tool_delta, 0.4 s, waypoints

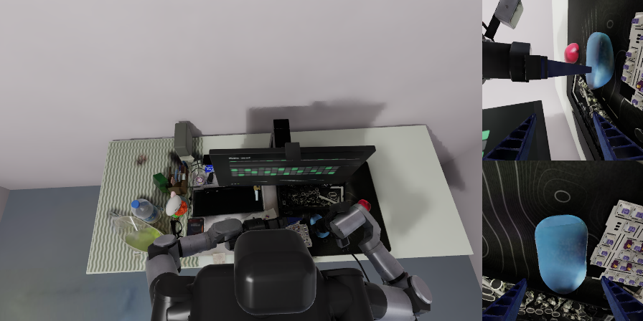R 324 1197 221, -5 99 10, -90 0 -44, 83. L 211 1144 217, 96 24 17, -24 97 -4, 65. Camera 1268, -2 92 40, 100 2 0

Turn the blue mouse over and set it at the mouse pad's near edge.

R503500531500500500501 L500500500500500500501
